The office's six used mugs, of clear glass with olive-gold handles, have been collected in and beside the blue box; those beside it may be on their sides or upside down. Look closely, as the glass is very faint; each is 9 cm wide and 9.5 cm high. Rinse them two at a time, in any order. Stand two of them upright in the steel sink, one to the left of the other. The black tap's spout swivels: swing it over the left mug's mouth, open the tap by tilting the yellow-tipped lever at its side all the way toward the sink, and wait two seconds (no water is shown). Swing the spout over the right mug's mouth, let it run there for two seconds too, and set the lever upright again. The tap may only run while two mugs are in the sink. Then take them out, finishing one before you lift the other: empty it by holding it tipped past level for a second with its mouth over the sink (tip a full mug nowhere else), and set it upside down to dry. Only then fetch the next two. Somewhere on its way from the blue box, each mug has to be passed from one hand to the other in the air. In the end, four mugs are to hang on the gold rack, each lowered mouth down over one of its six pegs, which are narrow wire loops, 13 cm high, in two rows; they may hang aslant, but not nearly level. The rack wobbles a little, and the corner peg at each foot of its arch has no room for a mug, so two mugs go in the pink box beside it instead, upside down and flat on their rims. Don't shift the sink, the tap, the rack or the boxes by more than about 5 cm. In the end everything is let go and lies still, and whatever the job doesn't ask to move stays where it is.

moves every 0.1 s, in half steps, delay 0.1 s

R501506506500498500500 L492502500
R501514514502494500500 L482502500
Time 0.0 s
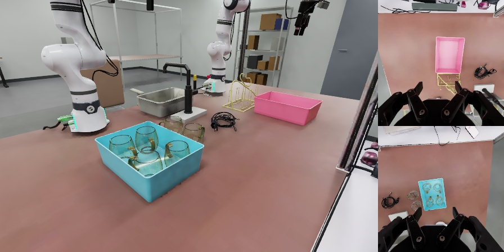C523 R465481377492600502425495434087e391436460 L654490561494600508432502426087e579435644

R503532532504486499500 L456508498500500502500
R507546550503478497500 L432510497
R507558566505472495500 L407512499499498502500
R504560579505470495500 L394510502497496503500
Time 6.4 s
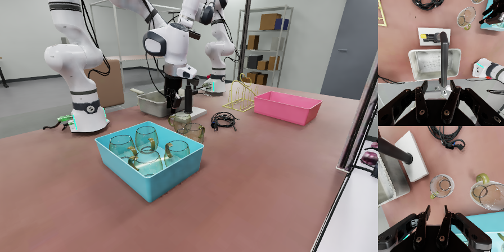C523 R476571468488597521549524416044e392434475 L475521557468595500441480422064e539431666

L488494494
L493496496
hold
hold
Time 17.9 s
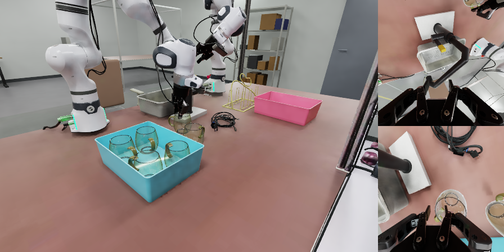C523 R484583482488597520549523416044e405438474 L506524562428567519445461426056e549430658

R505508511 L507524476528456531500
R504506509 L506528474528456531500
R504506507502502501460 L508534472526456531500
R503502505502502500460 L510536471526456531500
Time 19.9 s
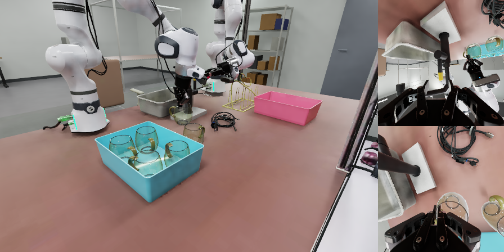C523 R486572485487597522550525417008e399436476 L517543550410524464536494407056e562432645

R489458490 L494508493505498505500
R489458490 L493508496
R489456490 L495504495
R489458490 L495500495
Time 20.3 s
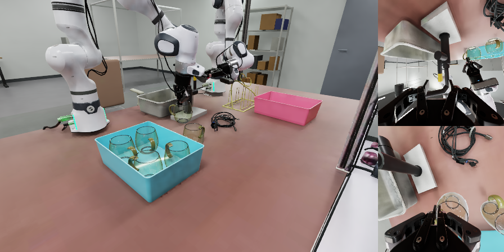C523 R485570485487597522550525417008e398436476 L517545550410523463537497407056e563432644

R491462490498506500492 L497496495
R491468488498506500492 L497496495
R489472488498506500492 L499496494
R489472488498506500492
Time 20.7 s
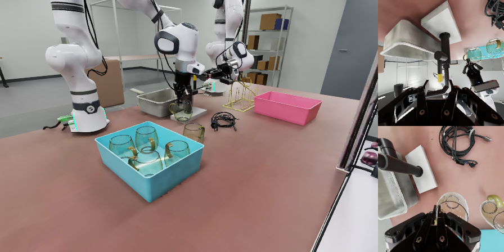C523 R486569485487597522550525417008e397435476 L516544549410523464537497407056e563432644

R489472488
R491476490
R492482494
R493492497
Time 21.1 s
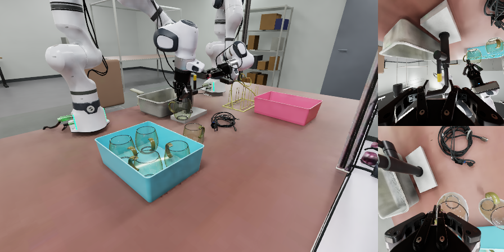C523 R485566484487597522549525416008e395435477 L516544549410523463537497407056e563432644

R494502499
R494508499
R496508499
R500506500
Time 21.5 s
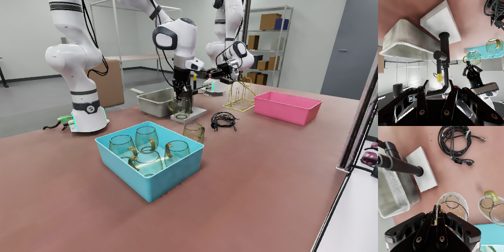C523 R484565484487597522548525416008e393434477 L516544549410523463537497407056e563432643

R504504499
R506502499
R506502499
R506502499
R504502499
hold
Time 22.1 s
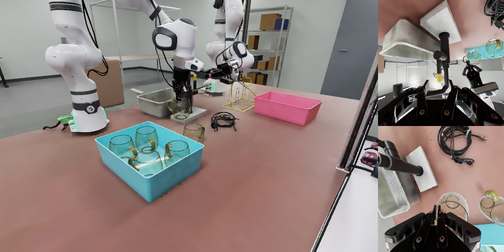C523 R484565484487597521548525416009e393434477 L516544549410523463537497407056e563432643

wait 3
R500492500
R500482500
R496460509498492500492
R492436518498486500492
R479430542498472500492
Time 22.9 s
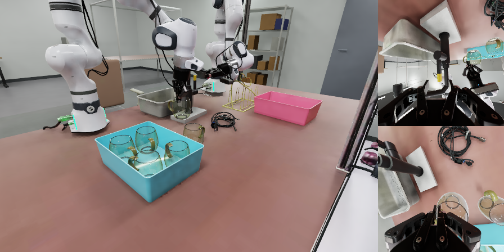C523 R484563485488597521549525416009e392434478 L516544549410523463537497407056e563432643

R469432561498458500492
R460450573498446500492
R455468578498440500492
R452480577498438500492
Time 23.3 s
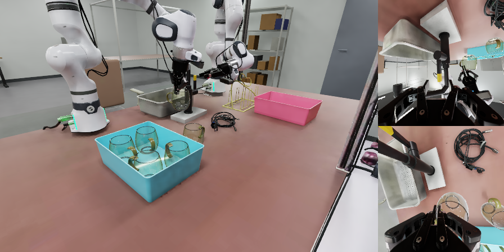C523 R481556494485597519563525426009e387433481 L516544549410523463537497407056e563432643

R451486573498438500492
R450488569498440500492
R450486567496440501492
R452484567496438501492
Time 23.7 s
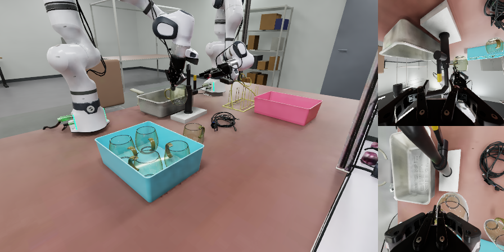C523 R475555508480597514581525447009e384433483 L516544549410523463537497407056e563432643

R454484568496438501492
R459480571498438500492
R463478572498438500492
R470474575498438500492
